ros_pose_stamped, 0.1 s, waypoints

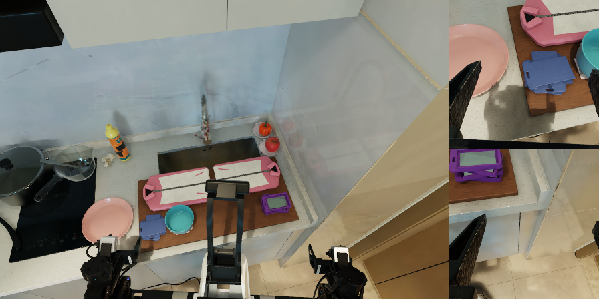R 138 -332 170, 90 -1 -44, 1 -100 3, 93. L 142 333 178, 92 0 -40, 1 -100 1, 93. Camera -104 2 1071, 57 1 -82, 4 -100 1
right_pose: {position: {x: 0.1385, y: -0.3325, z: 0.1704}, orientation: {x: 0.847, y: 0.011, z: 0.531, w: 0.013}}
right_gripper: {position: 0.0926}
left_pose: {position: {x: 0.1417, y: 0.3334, z: 0.1778}, orientation: {x: 0.837, y: 0.005, z: 0.548, w: 0.000}}
left_gripper: {position: 0.0926}

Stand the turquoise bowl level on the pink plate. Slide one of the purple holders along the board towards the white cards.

right_pose: {position: {x: 0.1485, y: -0.3321, z: 0.1654}, orientation: {x: 0.862, y: 0.013, z: 0.506, w: 0.014}}
right_gripper: {position: 0.0875}
left_pose: {position: {x: 0.1457, y: 0.3335, z: 0.1758}, orientation: {x: 0.854, y: 0.005, z: 0.521, w: 0.001}}
left_gripper: {position: 0.0523}
